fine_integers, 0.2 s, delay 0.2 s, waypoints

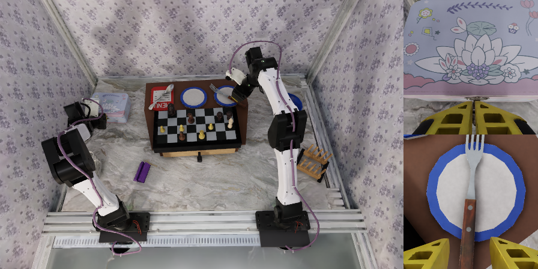R 509 -159 159, 26 33 -91, 84 -54 4, 32. L 445 453 87, 76 -4 -65, -5 -100 -1, 0. Camera -171 -6 974, 50 1 -86, -1 -100 -1
50886,-15921,15859,-25479,-14080,-5924,3192,44496,45332,8684,28341,-770,13149,0

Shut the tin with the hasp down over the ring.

50898,-15959,15846,-25517,-14107,-5986,3188,44512,45557,8533,28252,-729,13126,0
